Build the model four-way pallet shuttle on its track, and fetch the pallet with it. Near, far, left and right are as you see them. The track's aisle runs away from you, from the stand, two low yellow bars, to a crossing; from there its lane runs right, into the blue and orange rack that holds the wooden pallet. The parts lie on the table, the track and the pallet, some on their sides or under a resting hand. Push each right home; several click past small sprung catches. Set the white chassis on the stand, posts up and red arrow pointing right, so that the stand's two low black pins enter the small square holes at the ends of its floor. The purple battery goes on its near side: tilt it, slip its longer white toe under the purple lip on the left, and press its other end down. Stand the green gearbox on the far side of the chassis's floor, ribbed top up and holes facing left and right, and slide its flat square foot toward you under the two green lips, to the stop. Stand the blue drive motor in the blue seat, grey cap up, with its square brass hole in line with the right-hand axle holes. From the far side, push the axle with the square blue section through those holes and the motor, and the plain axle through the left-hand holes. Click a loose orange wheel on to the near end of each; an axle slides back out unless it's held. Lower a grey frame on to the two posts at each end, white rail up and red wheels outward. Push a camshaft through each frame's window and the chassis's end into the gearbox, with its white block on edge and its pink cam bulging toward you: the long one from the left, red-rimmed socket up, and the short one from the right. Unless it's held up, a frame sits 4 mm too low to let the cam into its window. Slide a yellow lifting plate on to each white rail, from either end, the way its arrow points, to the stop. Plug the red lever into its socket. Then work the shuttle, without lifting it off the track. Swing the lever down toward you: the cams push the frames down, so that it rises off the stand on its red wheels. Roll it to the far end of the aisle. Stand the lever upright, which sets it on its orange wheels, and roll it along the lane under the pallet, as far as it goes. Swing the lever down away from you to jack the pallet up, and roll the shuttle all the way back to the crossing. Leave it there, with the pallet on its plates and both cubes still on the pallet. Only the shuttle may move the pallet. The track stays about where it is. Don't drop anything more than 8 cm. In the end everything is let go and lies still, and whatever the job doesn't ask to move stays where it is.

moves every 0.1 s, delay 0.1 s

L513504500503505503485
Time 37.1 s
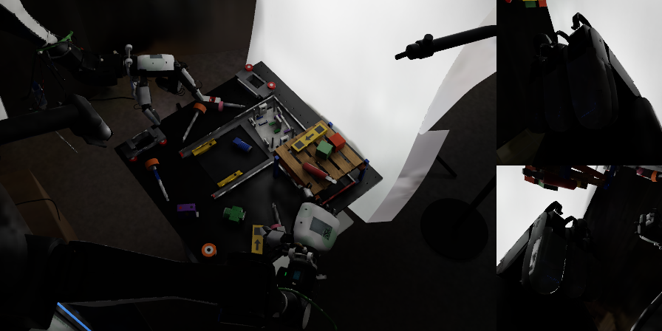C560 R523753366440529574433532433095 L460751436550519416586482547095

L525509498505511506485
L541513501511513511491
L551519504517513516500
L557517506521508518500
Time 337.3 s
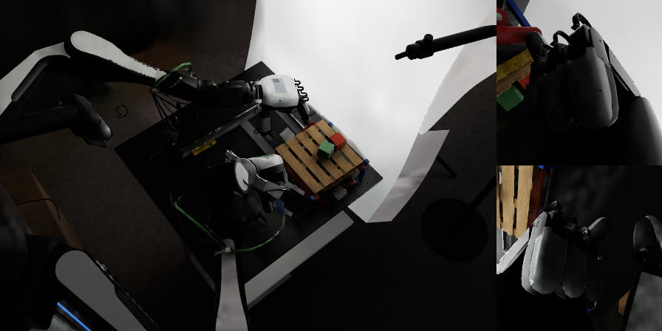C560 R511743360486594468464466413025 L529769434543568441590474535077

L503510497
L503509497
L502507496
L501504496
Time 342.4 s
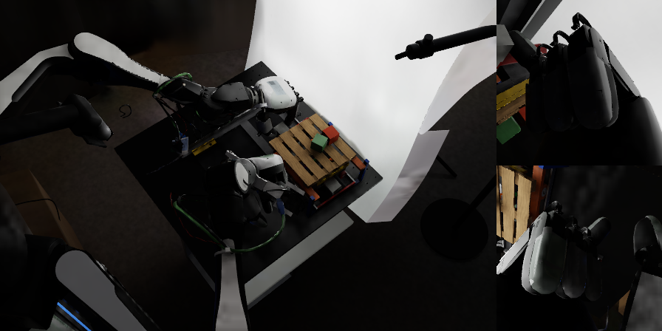C560 R511743360486594468464466413025 L523773439544576452581489557027

L483499526
L482499526
L482499526
L482499527
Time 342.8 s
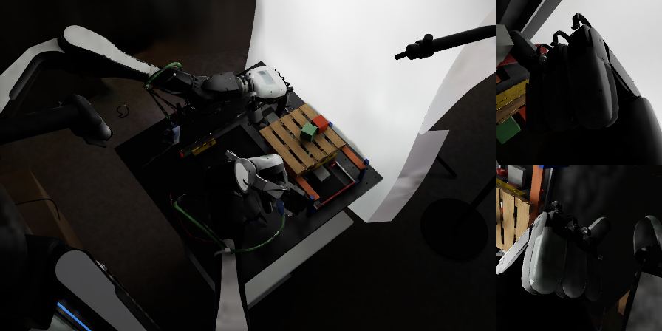C560 R511743360486594468464466413025 L517773447544576452581489557027

L483499526
L482499526
L482499527
L482499528
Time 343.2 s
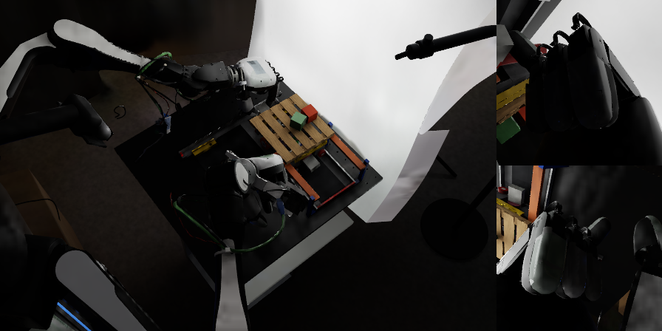C560 R511743360486594468464466413025 L511773455544576452581489557027

L488499520
L489499517
L491499515
L491499515
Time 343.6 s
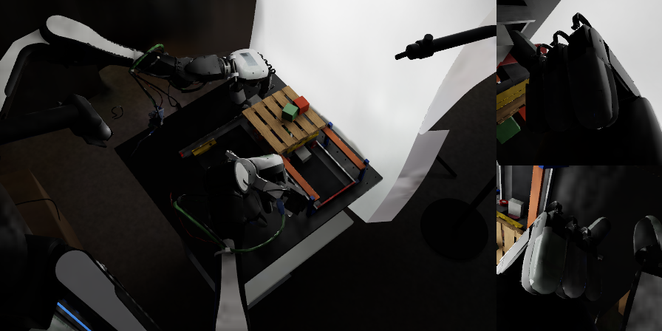C560 R511743360486594468464466413025 L507773461544576452582489557027

L492499513
L493499511
L494499510
L494499510
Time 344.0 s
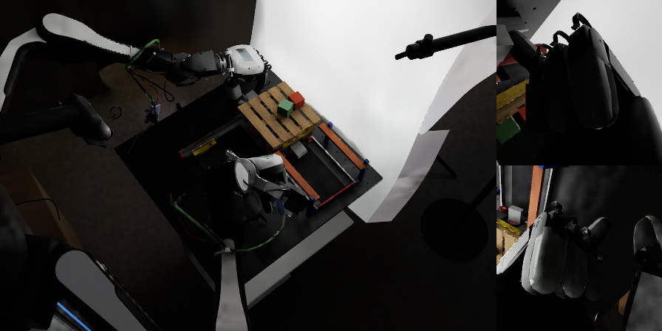C560 R511743360486594468464466413025 L505773464544576452582489557027

L496499508
L496499508
L496499507
L496499507
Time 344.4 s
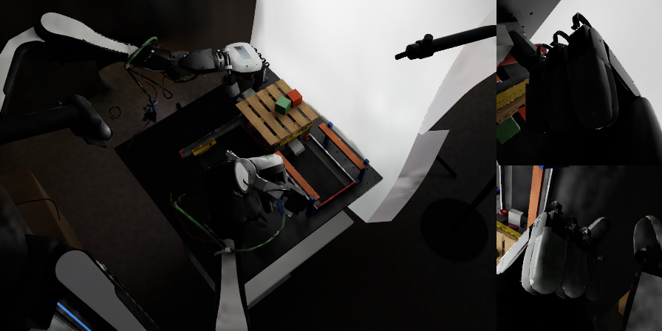C560 R511743360486594468464466413025 L503773466544576452582489556027

L496499507
L497499506
L498499504
L499499504
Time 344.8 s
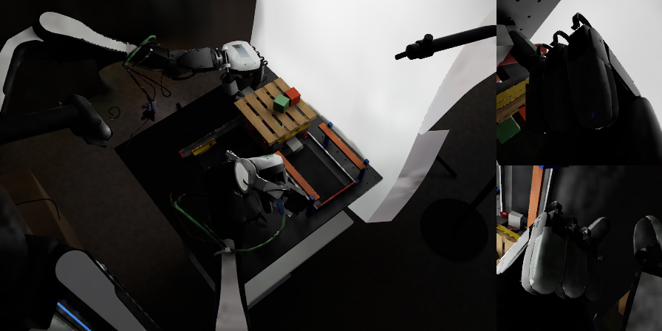C560 R511743360486594468464466413025 L502773467544576452582489557027

L500499503
L499499503
L500499503
L500499502
L500499502
L500499502
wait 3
L500500501501499500532
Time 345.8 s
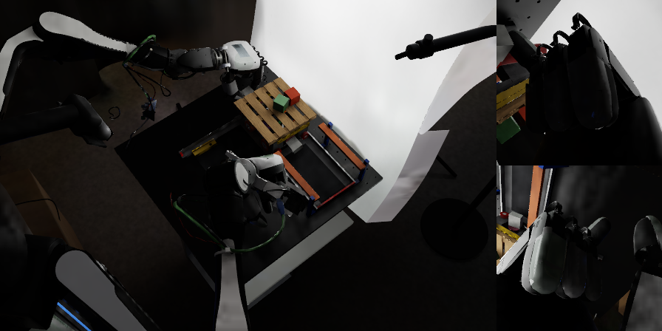C560 R511743360486594468464466413025 L502773467544576452582489556027

L500500501501499500532
L500500501500499500523
L500502496499501501514
L501502494499501501509
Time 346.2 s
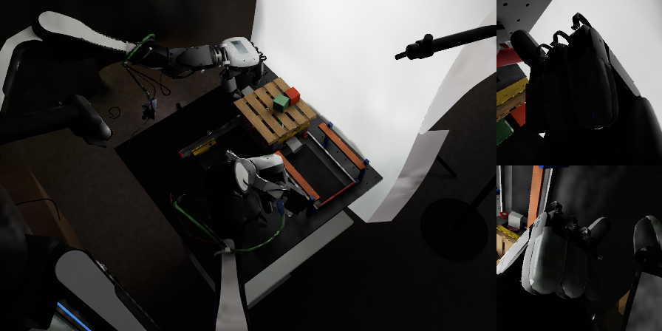C560 R511743360486594468464466413025 L502772470545577455580487558045

L501501495499501500507
L501501497499500500505
L500501499501500500505
L500500499500500500505
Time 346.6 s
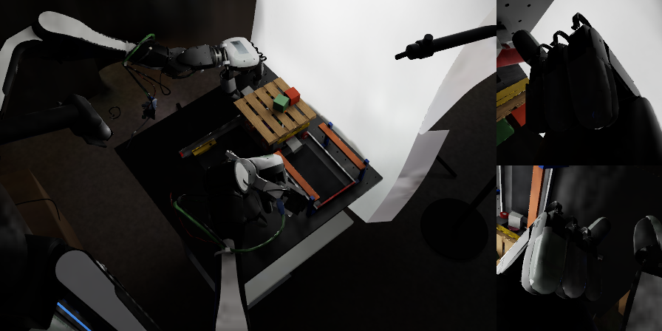C560 R511743360486594468464466413025 L502772469545576454580488559047

L497496501
L495491503499501500500
L487481506
L477473513
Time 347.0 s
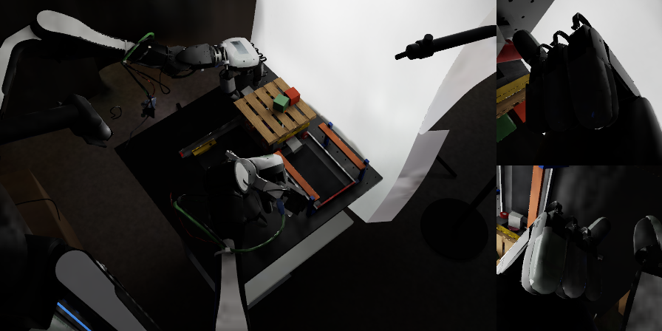C560 R511743360486594468464466413025 L501770468543577452582489556048

L466464512
L460459509
L463462504498498498500
L469469502498498498500
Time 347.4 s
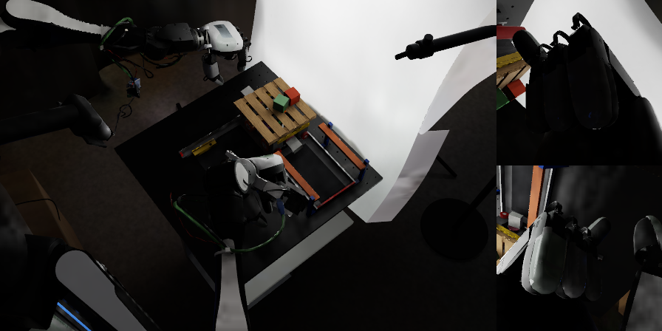C560 R511743360486594468464466413025 L488756472543577454582488556048

L481483502
L493493501
hold
hold
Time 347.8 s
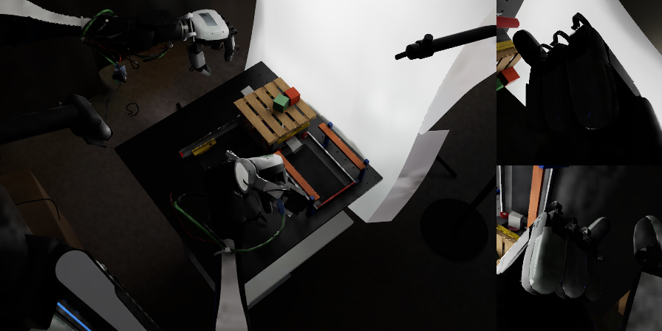C560 R511743360486594468464466413025 L483752473545577454581488558048

hold
hold
hold
hold
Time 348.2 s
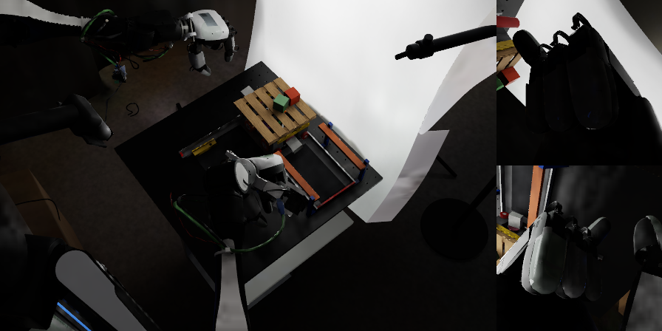C560 R511743360486594468464466413025 L483752473545577454581488558048

hold
hold
hold
hold
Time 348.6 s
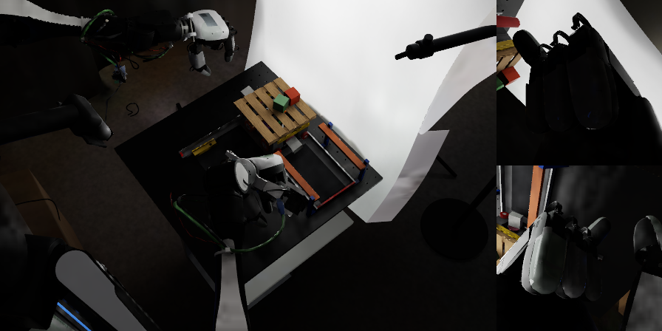C560 R511743360486594469464466413025 L483752473545577454581488558048

hold
hold
hold
hold
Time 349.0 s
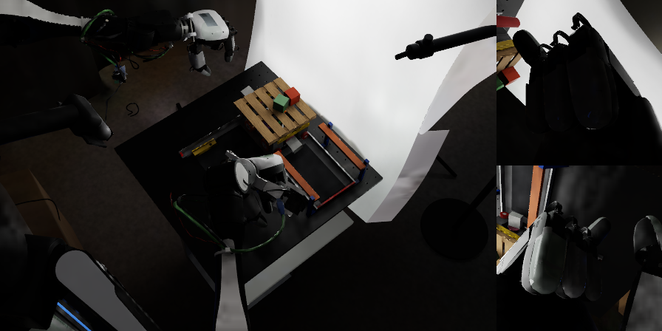C560 R511743360486594468464466413025 L483752473545577454581488558048

done
